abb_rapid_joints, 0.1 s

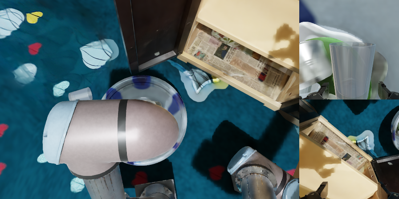R joints 45 -126 110 -93 -70 -42, 376 -274 622, 47 3 -88, -2 100 3, 87. L joints 83 -54 142 -170 -95 -24, 334 291 50, -14 -7 -99, -31 95 -2, 87. Camera 209 219 1101, 24 -4 -97, -14 -99 0
T_ROB_R: MoveAbsJ [45.0,-125.6,110.2,-93.3,-69.5,-41.5], vmax, fine, tool0;
T_ROB_R: g_MoveTo 87.5;
T_ROB_L: MoveAbsJ [82.8,-54.4,142.4,-169.9,-94.8,-24.0], vmax, fine, tool0;
T_ROB_L: g_MoveTo 86.9;

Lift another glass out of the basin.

T_ROB_R: g_MoveTo 87.6;
T_ROB_L: MoveAbsJ [82.7,-53.1,142.4,-171.2,-94.8,-24.2], vmax, fine, tool0;
T_ROB_L: g_MoveTo 47.6;
